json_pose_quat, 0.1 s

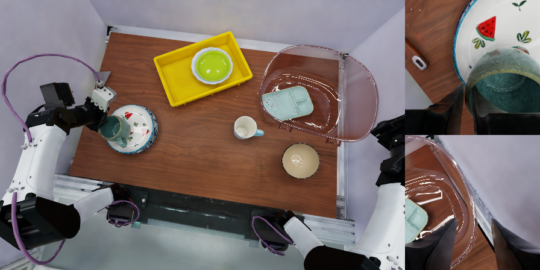R 351 -542 235, 75 -47 -46, -54 -84 -4, 44. L 283 400 108, 44 -13 -89, -49 -87 -11, 9. Camera 134 -12 794, 20 5 -98, 15 -99 -2
{"right": {"position": [0.351, -0.542, 0.235], "rotation": [0.131, 0.816, -0.252, 0.503], "gripper": 0.044}, "left": {"position": [0.283, 0.400, 0.108], "rotation": [0.004, 0.937, -0.260, 0.235], "gripper": 0.009}}

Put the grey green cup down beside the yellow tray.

{"right": {"rotation": [0.132, 0.817, -0.252, 0.502]}, "left": {"position": [0.288, 0.400, 0.148], "rotation": [-0.023, 0.932, -0.262, 0.249], "gripper": 0.000}}
